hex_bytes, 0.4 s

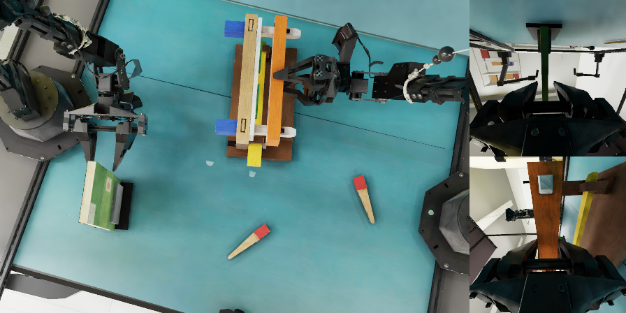R 84 844 356, -100 0 8, 0 100 -1, 44. L -251 858 190, -5 26 -96, 100 1 -5, 38. Camera 979, 0 97 23, 100 0 0

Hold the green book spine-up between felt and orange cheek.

800800800800800800FFF8017FE896800800800696
